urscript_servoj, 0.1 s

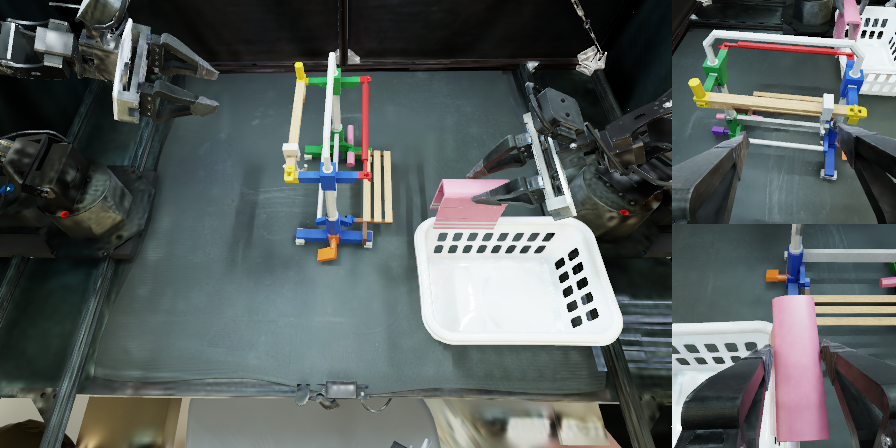R joints 36 -44 61 -57 38 72, -68 -191 200, 2 83 -56, 100 -1 3, 31. L joints 0 -53 54 22 22 -25, 30 180 293, 13 -92 -36, -99 -15 4, 59. Camera -399 -5 674, 50 2 -87, 1 -100 -2
servoj([0.6241, -0.7644, 1.0561, -0.9911, 0.6590, 1.2541]) # right
rq_move(124) # right
servoj([-0.0007, -0.9325, 0.9388, 0.3781, 0.3878, -0.4441]) # left
rq_move(3) # left

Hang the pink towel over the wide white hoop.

servoj([0.6177, -0.7839, 0.8828, -0.7962, 0.7906, 1.0426]) # right
rq_move(255) # right
rq_move(0) # left
